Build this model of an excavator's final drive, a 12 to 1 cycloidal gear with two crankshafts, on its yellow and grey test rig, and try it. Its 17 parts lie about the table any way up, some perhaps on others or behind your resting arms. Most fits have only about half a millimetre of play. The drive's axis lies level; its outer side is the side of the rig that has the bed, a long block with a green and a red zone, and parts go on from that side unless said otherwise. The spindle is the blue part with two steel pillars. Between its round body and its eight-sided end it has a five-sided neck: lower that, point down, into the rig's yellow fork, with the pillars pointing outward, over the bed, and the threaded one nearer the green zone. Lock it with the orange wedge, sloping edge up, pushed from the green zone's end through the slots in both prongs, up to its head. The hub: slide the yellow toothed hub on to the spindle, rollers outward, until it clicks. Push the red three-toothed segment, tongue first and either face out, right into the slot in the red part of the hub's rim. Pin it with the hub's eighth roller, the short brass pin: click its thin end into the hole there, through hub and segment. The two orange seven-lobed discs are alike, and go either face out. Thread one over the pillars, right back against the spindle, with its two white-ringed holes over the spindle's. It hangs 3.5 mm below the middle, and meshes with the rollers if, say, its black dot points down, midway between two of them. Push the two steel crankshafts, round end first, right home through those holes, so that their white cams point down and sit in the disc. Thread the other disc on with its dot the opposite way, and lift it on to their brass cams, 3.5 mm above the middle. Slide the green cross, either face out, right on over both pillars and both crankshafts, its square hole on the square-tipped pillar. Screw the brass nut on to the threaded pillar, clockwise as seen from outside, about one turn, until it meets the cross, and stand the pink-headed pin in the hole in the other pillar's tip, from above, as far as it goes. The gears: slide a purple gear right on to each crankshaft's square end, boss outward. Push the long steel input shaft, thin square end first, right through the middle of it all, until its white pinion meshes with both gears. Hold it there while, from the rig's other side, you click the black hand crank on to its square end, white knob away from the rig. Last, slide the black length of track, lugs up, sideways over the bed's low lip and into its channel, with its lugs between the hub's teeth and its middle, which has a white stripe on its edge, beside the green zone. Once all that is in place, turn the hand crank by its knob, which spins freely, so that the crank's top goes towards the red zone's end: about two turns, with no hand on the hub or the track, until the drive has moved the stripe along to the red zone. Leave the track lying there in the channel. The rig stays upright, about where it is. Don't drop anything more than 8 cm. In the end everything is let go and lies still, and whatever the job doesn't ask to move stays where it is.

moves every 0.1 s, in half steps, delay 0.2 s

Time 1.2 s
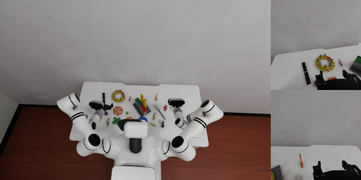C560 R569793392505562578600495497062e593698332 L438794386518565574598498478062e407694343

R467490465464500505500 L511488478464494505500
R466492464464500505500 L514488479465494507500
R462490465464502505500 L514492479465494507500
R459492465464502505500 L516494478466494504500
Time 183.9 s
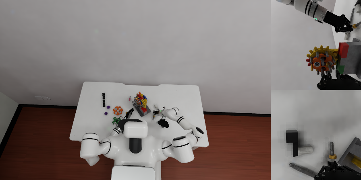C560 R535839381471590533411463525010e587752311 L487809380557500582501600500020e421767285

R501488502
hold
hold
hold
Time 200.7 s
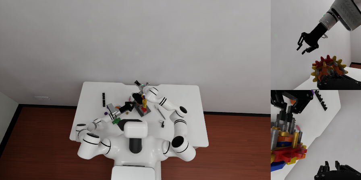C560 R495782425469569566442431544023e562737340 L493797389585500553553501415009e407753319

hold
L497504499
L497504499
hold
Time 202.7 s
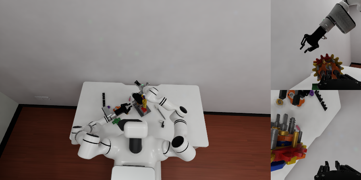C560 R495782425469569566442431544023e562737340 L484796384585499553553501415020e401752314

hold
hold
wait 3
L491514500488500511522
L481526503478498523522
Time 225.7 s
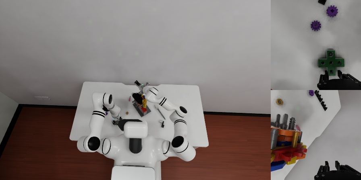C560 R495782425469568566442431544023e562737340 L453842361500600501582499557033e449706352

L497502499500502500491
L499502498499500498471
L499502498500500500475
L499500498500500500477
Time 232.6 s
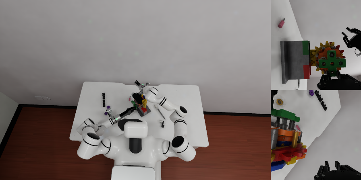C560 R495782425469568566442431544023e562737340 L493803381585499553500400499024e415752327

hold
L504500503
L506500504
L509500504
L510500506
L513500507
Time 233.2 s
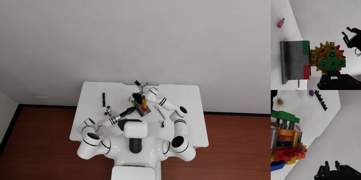C560 R495782425469568566442431544023e562737340 L494803381585499552500400499024e415752327

L510500506
L510500506
L509500504
L506500504
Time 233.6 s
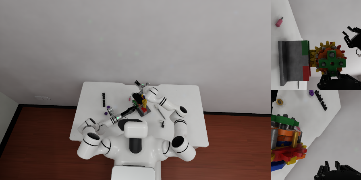C560 R495782425469568566442431544023e562737340 L496803382585499552500400499024e417752328

hold
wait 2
L505500502
L509500504
L509500504
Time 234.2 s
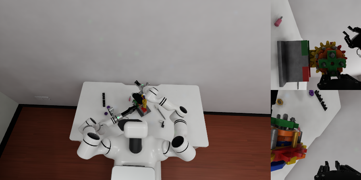C560 R495782425469568566442431544023e562737340 L497803383585499553500400499024e417753328

L509500504
L506500504
hold
hold
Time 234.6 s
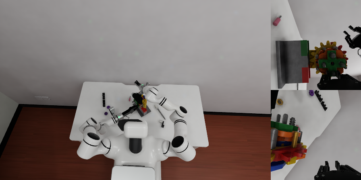C560 R495782425469568566442431544023e562737340 L498803384585499553500400499024e418753328

hold
L503500501498500501514
L503500501498500501514
L501500502500500500512
hold
L500502496
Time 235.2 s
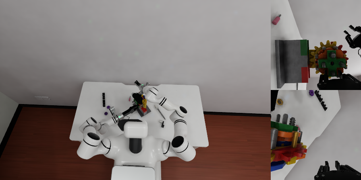C560 R495782425469568566442431544023e562737340 L498803384585499553500400499036e418752329

hold
hold
L495500498
L493500495
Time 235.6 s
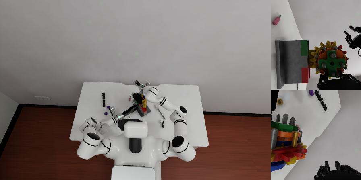C560 R495782425469568566442431544023e562737340 L498803384585499553499400499037e418752328

L490500494
L490502494
L481502489
L476502483
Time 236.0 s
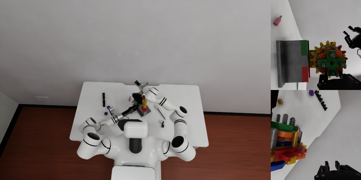C560 R495782425469568566442431544023e562737340 L497803383585499553499400499037e417752328

L474502484
L485500492
L488500495
L488500490
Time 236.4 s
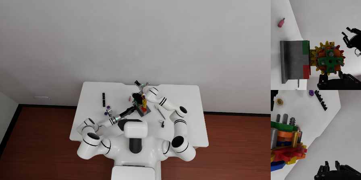C560 R495782425469568566442431544023e562737340 L493803381585499553500400499037e415752327

L486502489
L487502491
L487500491
L487500491
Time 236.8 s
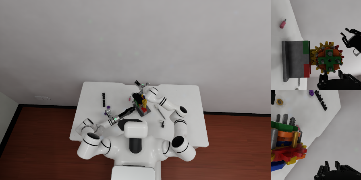C560 R495782425469568566442431544023e562737340 L490803379585499553499400499037e413752326

L491502496
L496502497
hold
hold
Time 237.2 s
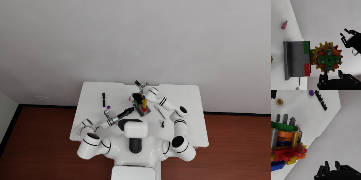C560 R495782425469568566442431544023e562737340 L489803378585499553500400499037e411750327

hold
L496510500499498516493
L492520502500498531493
L485520510498498535495
L483520511499498537500
L484520508499498537500
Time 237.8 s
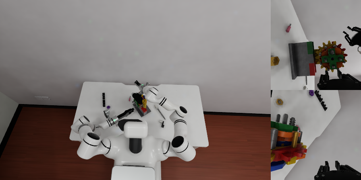C560 R495782425469568566442431544023e562737340 L488807378583515553518402499030e407743330

L485520510499496534500
L487520509499496534500e478458509
L488520506498498535500e479460508
L486520507496498536500
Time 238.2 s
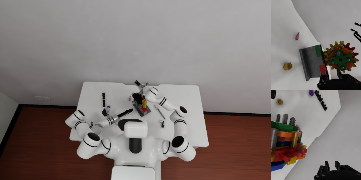C560 R495782425469568566442431544023e562737340 L485812378575536555543410499030e402733335

L486522507496498536500
L489520505495500534500
L491520505494502532500
L489520505494502532500
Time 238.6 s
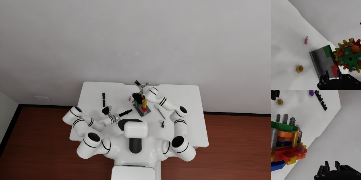C560 R495782425469568566442431544023e562737340 L482817379563556554566425501030e403725339

L488520504495504534500
L493520504495504534500
L495520503495506534500
L496520502492508533500
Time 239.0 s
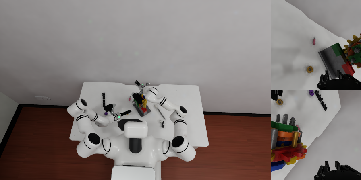C560 R495782425469568566442431544023e562737340 L478822380547572551583444502030e414716347

L495520503490508534500
L493520504490508534500
L495518503492510533500e676448493
L501510502497508520500e633466488
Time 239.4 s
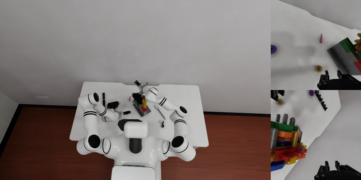C560 R495782425469568566442431544023e562737340 L475827380530585543594467501030e435707352

L508506503499514521500
L495514498494506523500
L499512503496510522500
L498512501496510522500
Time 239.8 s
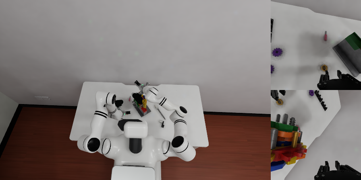C560 R495782425469568566442431544023e562737340 L474830380517591539598482499030e459701349

L496512500495506521500
L498512501495508521500
L496510502497506515500
L500504500499504507500
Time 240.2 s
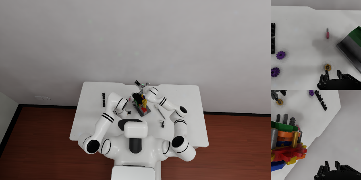C560 R495782425469568566442431544023e562737340 L472832381505594535600497495030e472701343

hold
hold
hold
hold
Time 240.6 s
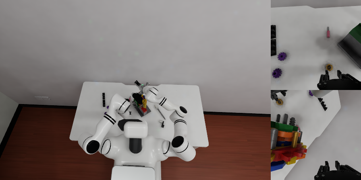C560 R495782425469568566442431544023e562737340 L472833381503594534600500493030e475703341

L501516506
L501530511
L498526505
L497522504
L499522507
L499522503e506524495
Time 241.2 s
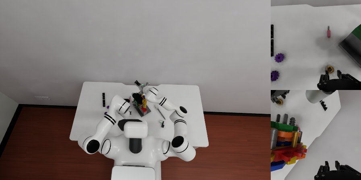C560 R495782425469568566442431544023e562737340 L473837383503594535600500493030e475707341

L498514501e510516493
L500512500499506503500
L502512504
L500510500
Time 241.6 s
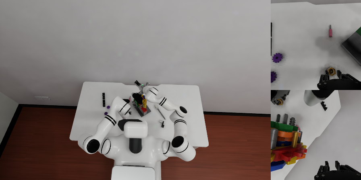C560 R495782425469568566442431544023e562737340 L473840384503594535600500493030e475711341

L498512501
L499514503
L498510501
L499506498498500501492
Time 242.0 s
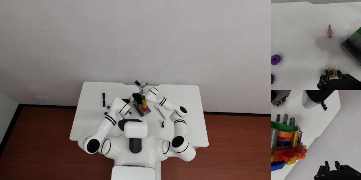C560 R495782425469568566442431544023e562737340 L473843385503594535600500493030e475713341

L500504500500500500492
L500502500500500500473
L499502498500500500477
L499502498500500500479
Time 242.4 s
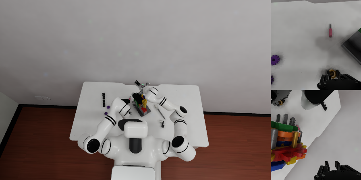C560 R495782425469568566442431544023e562737340 L473843385502594535600500493022e475714341

L499502498500500500479
L499502498500500500479
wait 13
L498490496
L498478496
L505456504
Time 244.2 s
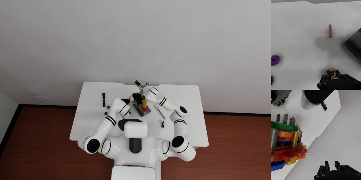C560 R495782425469568566442431544023e562737340 L472843384502594534600501493022e475712341

L509442509
L507460510
L506484508
L505496502
